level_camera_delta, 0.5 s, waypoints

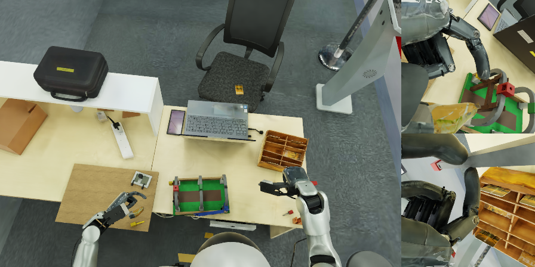R 381 1138 344, 7 100 3, -10 -2 99, 7, tips 30 116 121, 18 131 130, 2 107 74, -19 110 78, -39 109 74. L -213 1072 241, 94 34 -6, -4 -7 -100, 31, tips 55 -111 115, 59 -149 129, 28 -105 68, 7 -114 72, -12 -119 68. Camera 1320, 1 89 46, 100 -1 0

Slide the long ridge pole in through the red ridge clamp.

R465376447491479558493t500500500i500500500r500500500 L605503492522467545497t500500500i500500500r500500500l500500500
